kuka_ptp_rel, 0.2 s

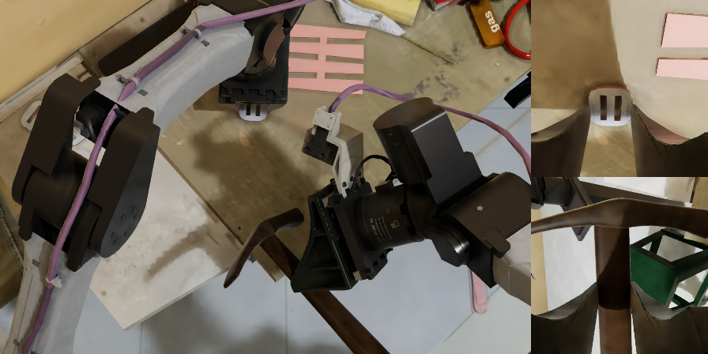R joints 33 69 43 -31 -45 13, 139 -29 141, -6 81 -59, 53 -47 -70, 29. L joints -32 131 103 -48 -8 -28, 402 29 16, 28 -1 -96, -5 -100 0, 37. Camera -16 13 882, 34 0 -94, 0 -100 0

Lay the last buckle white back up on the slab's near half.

R: GRIP(0.0)
L: PTP_REL {A1 0.79, A2 -6.99, A3 -6.89, A4 1.39, A5 2.22, A6 7.50}
L: GRIP(26.0)
